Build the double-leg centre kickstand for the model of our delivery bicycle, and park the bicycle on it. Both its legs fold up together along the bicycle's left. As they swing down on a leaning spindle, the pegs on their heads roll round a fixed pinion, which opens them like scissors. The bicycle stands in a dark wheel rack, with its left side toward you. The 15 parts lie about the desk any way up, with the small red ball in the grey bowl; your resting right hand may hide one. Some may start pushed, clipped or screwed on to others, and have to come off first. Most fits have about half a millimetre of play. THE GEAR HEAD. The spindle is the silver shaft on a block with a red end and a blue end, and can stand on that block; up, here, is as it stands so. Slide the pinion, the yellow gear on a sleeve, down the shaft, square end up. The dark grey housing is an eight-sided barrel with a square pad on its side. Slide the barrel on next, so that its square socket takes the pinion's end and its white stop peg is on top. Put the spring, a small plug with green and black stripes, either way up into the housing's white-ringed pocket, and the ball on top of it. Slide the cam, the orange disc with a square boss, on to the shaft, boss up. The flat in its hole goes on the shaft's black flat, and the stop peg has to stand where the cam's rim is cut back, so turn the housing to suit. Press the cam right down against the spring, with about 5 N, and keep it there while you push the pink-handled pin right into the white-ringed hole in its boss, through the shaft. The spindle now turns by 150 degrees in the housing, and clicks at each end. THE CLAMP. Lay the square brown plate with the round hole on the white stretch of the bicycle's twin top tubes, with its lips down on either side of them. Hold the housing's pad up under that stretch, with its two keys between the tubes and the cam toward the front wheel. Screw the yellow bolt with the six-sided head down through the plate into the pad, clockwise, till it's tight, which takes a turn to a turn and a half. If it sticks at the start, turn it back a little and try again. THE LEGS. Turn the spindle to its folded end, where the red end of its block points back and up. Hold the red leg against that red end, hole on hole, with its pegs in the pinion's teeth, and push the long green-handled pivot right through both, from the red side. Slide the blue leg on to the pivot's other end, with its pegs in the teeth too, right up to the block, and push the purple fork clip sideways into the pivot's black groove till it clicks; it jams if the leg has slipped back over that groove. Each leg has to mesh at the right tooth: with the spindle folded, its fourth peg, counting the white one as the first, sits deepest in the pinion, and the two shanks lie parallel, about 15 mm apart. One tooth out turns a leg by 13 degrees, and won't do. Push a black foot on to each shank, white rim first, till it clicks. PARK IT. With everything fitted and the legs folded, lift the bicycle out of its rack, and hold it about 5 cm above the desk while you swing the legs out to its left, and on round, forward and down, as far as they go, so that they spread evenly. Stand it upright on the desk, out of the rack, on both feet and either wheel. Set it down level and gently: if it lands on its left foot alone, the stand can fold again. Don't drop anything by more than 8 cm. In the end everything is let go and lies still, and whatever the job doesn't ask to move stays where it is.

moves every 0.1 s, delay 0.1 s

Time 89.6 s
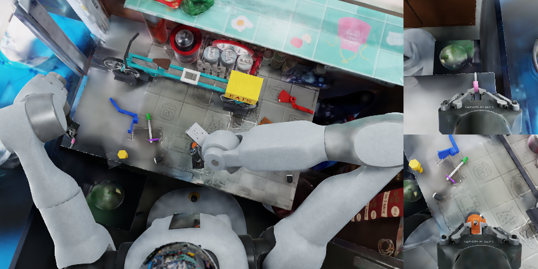C580 R496761291481596520566498575018e585640277 L377795299489593466404499528009e415647283

L508467500501497497491
L518472499502494494491
L528480499503492490491
L519490497501494493491
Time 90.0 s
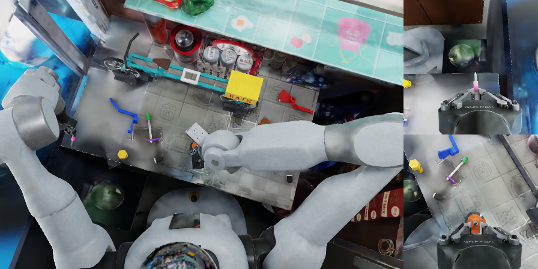C580 R496761291481596520566498575018e585640277 L384784299498595468403506523009e415639278

L520494498501493493491
L530494498503491490491
L524494498503493492491
L525494498502493491491e499494495
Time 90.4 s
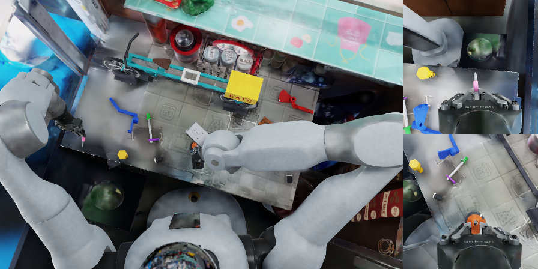C580 R496761291481596520566498575018e585640277 L394781299512595471402517513009e412635274

L532494499503491488491e498494494
L521495498502493492491
L523494497502493492491
L531493498503491489491
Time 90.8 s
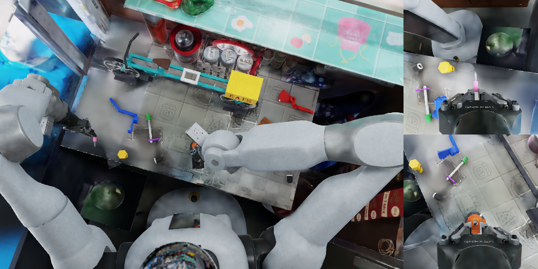C580 R496761291481596520566498575018e585640277 L405779299528593477404529503009e410633271

L525495497502493491491
L525495497502493491491
L532493499503491489491
L525494497502493491491e497497495
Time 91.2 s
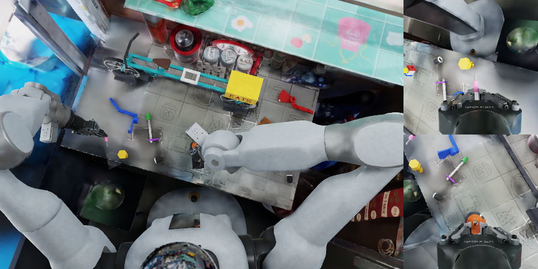C580 R496761291481596520566498575018e585640277 L417776299543589485410543494009e407631268

L526494497502493491491
L530494498503491490491
L524495496502493491491
L525495496501493491491
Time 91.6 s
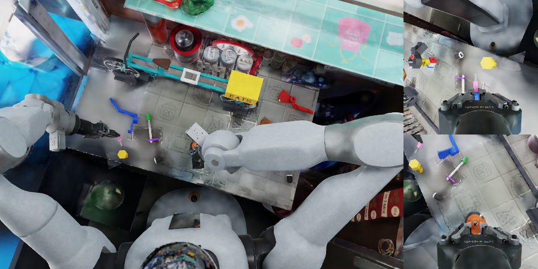C580 R496761291481596520566498575018e585640277 L428774299556583494418555486009e404630265

L532493500503491489491
L526494497502493491491
L526494496501493491491
L532492499503491489491
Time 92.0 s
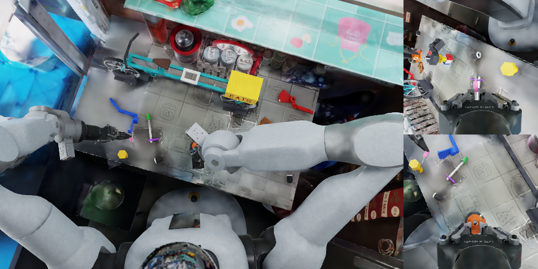C580 R496761291481596520566498575018e585640277 L439771299567575503427566479009e400630263

L526494497502493491491
L526494495502493491491
L532493499503491489491
L526495495501493490491e479510494
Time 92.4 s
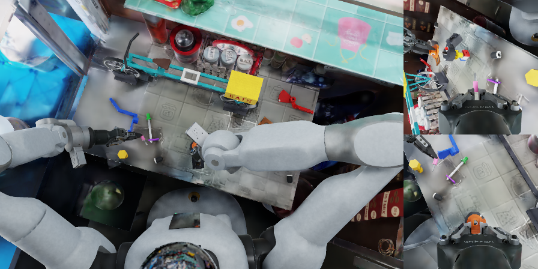C580 R496761291481596520566498575018e585640277 L450768300575564515440576475009e395632262

L526495495501493490491e477514495
L531494498503491489491
L527495495502494491491
L527495495501494491491
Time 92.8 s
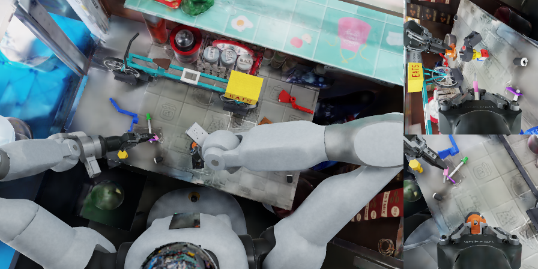C580 R496761291481596520566498575018e585640277 L461766299581552525454584472009e386638260

L531494499502491489491
L525495495501493491491e480524500
L524499497501495493491e483525503
L524501503502495494491
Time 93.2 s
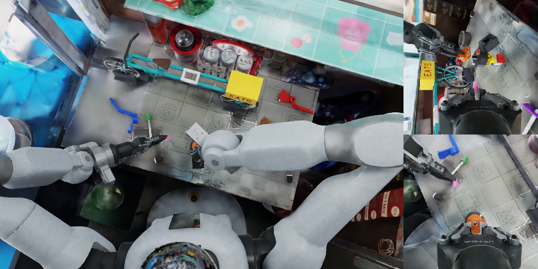C580 R496761291481596520566498575018e585640277 L471763299584541535468590470009e380646262

L522502500501496495491
L516504502500498497491
L513506503
L510507505
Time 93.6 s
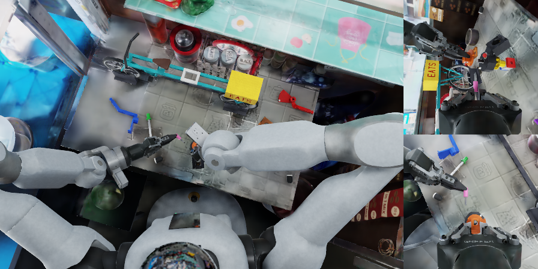C580 R496761291481596520566498575018e585640277 L479764300584536540475592470009e378654265

L508507504
L506506503
L503504502500500500491e498508502
L503504502e498508502
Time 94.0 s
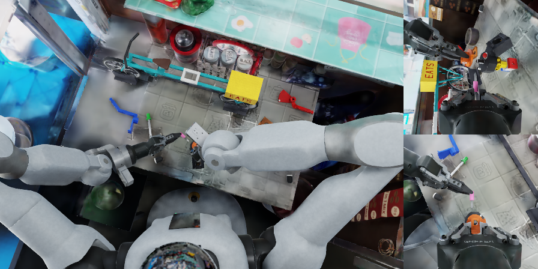C580 R496761291481596520566498575018e585640277 L483766301585536540475592470009e379658268

L504504503
L505505504
L503504502
L500503501
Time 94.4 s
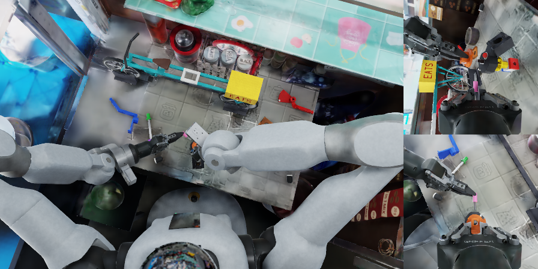C580 R496761291481596520566498575018e585640277 L484767302585535540475592470009e379660269

L499502501
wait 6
R500503500 L500501499
R500506500 L501501499
R500509500 L501501499
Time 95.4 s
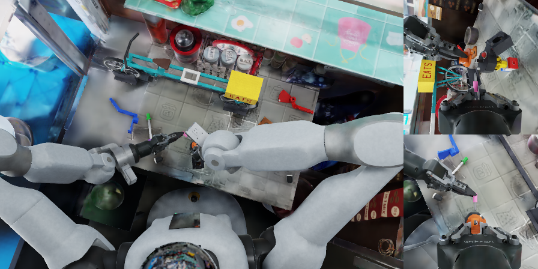C580 R496762292481596520566498575018e585640277 L484768302585536540475592470009e379660270

R500510500499499500490 L502500499
R500509500e494498502 L502500499
R501507500e493495500 L502500498
R501504501 L502500498
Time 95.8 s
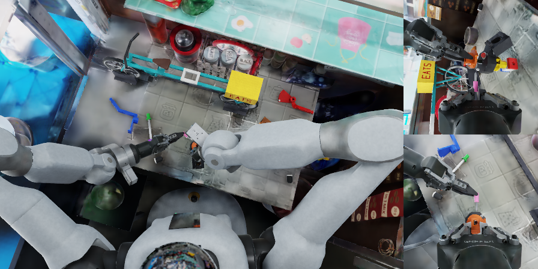C580 R495765291480596519565499576018e584641279 L485768302584536540475592470009e380661270

R501504501 L502500498
R500504500 L502500498
R500505499 L502500498
R500506500 L502500498
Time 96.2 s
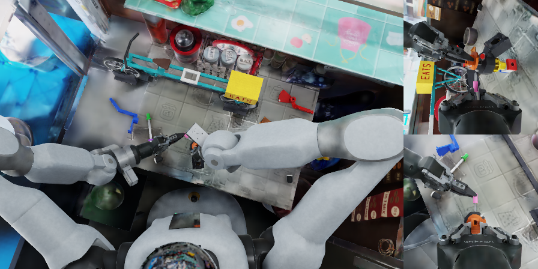C580 R496767292480596519565498576018e582640279 L485769302584536540475592470009e380661270

R501507500e494498502 L502500499
R501506499e493497501 L502500499
R501505499 L502499499
R501505499
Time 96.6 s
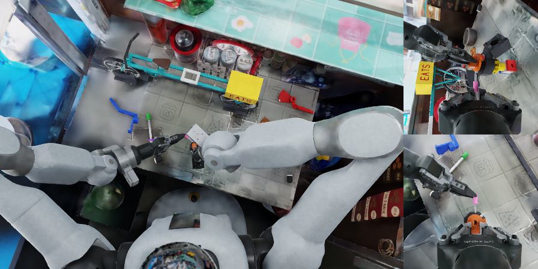C580 R496769292480596519565498576018e580640280 L486769301584536540475592470009e380662271

R501505498
R501505497
R502505497
R502505497
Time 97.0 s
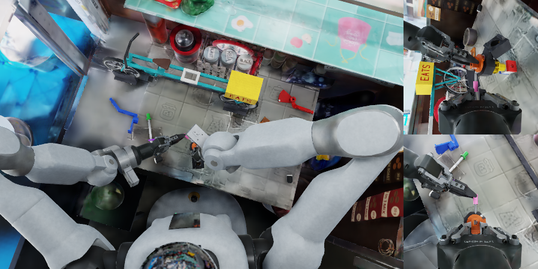C580 R495770292480596519565498576018e580641281 L486769301584536540475592470009e380662271

R502504496
R502503496
R502503497
R502503497
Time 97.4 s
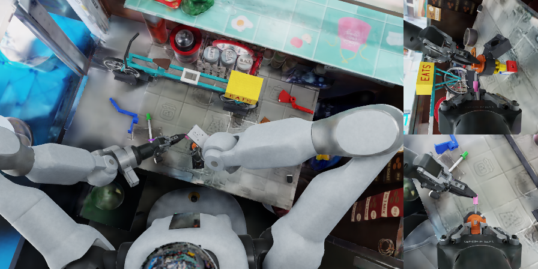C580 R496770292480596520565498576018e580641281 L486769301584536540475592470009e380662271

R502503496
R502503496
R502503496
R502503497
R502503497
R502503496
R502503496
R502503496
R502503497
R502503497
R502503496 L501500499
R502503496 L502500497501499500491
R502503497 L503500496
R502503497 L504500495
R502503496 L503500497
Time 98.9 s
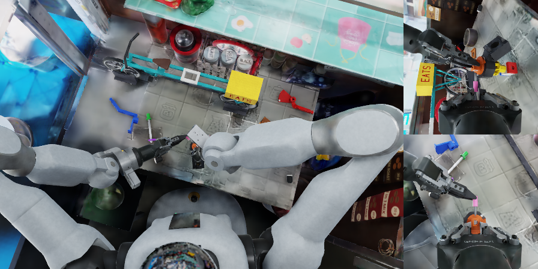C580 R496770292480596520565498576018e580641281 L487769300584535541475592471009e380663271

R502503496 L503501497
R502503497 L503500497
R502503497 L503500497
R502503496 L504500497
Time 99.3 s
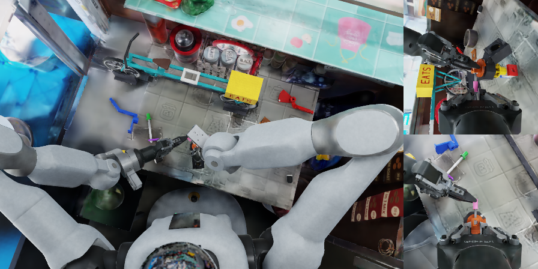C580 R496770292480596520565498576018e580641281 L488769299584535541475592471009e380663272

R502503496 L503501497
R502503497 L504500496
R502503497 L505500496
R502503496 L505500495
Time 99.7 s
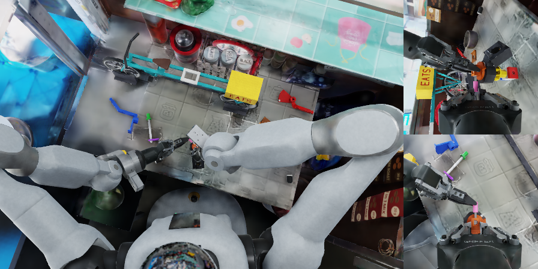C580 R496770292480596520565498576018e580641281 L489769298584535541475592471009e381664272

R502503496 L505500495
R502503496 L504500496
R502503496 L504500497
R502503496 L502500498
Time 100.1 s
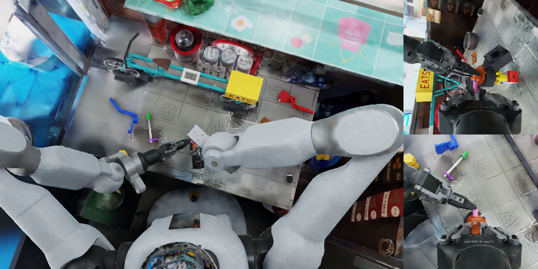C580 R496770292480596520565498576018e580641281 L491769296584535541475592471009e381665273

R502503496
R502503496
R502503496
R502503496
R502503496
R502503496
R502503496
R502503496
R502503496
R502503496
R502503496
R502503496
R502503496 L500500500500500500514
R502503496 L500500500500500500508
R502503496 L500500500500500500506
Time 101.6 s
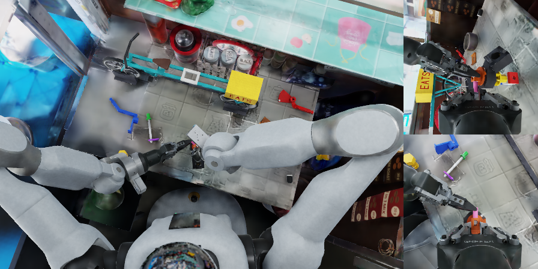C580 R496770292480596520565498576018e580641281 L491769296584535541475592471013e381665273

R502503496
R502503496
R502503496
R502502497 L497499499
R501502497 L494498497
R501502498 L487493494
